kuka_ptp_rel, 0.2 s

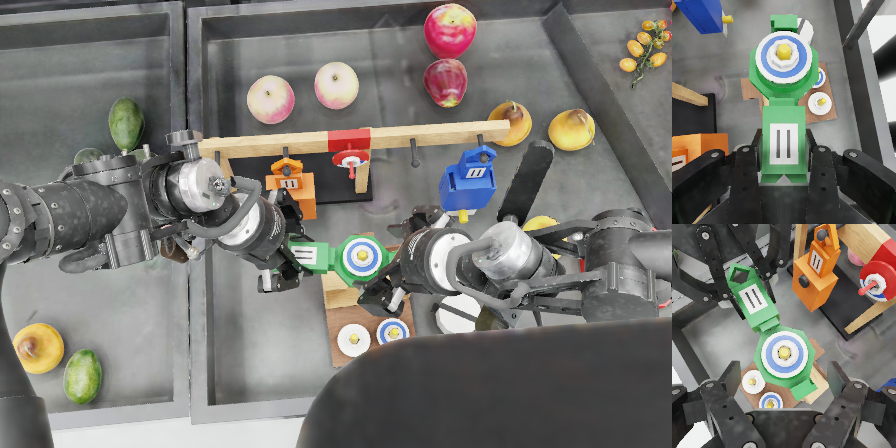R joints 72 -19 -10 98 96 -27 24, 331 -7 251, 27 45 -85, 85 -53 -1, 83. L joints -85 18 32 -74 -67 9 30, 345 88 215, -2 -43 -90, -100 5 0, 39. Camera 101 48 1053, 33 0 -94, -1 -100 0

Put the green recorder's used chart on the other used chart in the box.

R: PTP_REL {A1 -0.49, A2 0.96, A3 -0.24, A4 -1.42, A5 -0.58, A6 0.43, A7 -0.54}
R: GRIP(66.3)
L: GRIP(0.0)
